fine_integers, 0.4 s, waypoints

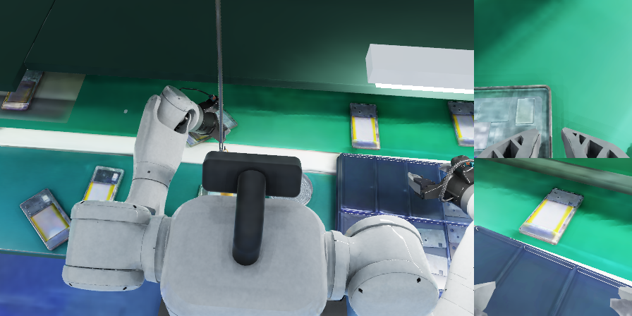R 364 -407 145, 76 31 -57, 39 -92 2, 79. L 547 98 21, 43 -48 -76, -75 -66 -1, 14. Camera -246 -12 1044, 56 5 -83, 10 -100 0
36389,-40750,14474,-25838,-5338,-13637,7880,54689,9812,2142,24689,-11253,9100,1351

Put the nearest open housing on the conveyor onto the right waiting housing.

36389,-40750,14474,-25838,-5338,-13637,7880,54661,9937,1691,24686,-11256,9140,0
